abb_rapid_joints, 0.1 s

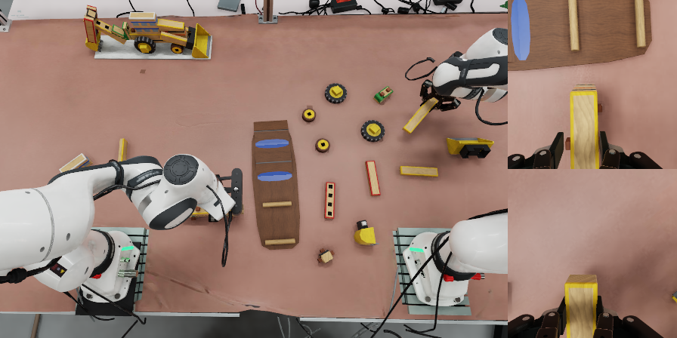R joints -5 15 -1 -135 5 150 31, 513 -572 71, 2 4 -100, -67 -74 -4, 32. L joints -34 -14 -38 -160 -25 153 39, 143 154 128, 0 -11 -99, -100 -1 0, 44. Camera -49 27 1057, 31 3 -95, 0 -100 -3
T_ROB_R: MoveAbsJ [-5.3,14.7,-0.9,-134.8,5.3,150.3,31.2], vmax, fine, tool0;
T_ROB_R: g_MoveTo 32.0;
T_ROB_L: MoveAbsJ [-33.7,-14.5,-37.9,-160.2,-24.6,152.9,39.2], vmax, fine, tool0;
T_ROB_L: g_MoveTo 43.6;

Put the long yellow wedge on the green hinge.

T_ROB_R: MoveAbsJ [-5.7,15.3,0.3,-132.6,1.4,148.0,21.3], vmax, fine, tool0;
T_ROB_R: g_MoveTo 0.0;
T_ROB_L: g_MoveTo 43.8;
